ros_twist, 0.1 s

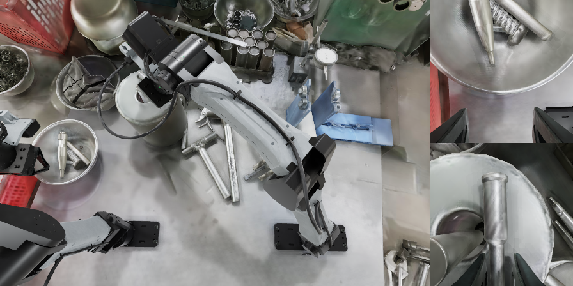R 353 146 224, 34 41 -85, 76 -65 -1, 21. L 163 456 162, -1 -1 -100, -2 -100 1, 50. Camera 53 -2 730, 30 2 -95, 2 -100 -1

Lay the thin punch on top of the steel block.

right_twist: {linear: {x: -0.046, y: -0.177, z: 0.097}, angular: {x: 0.20, y: -0.05, z: -0.38}}
right_gripper: {position: 0.021}
left_twist: {linear: {x: 0.000, y: 0.000, z: 0.000}, angular: {x: 0.00, y: 0.00, z: 0.00}}
left_gripper: {position: 0.050}
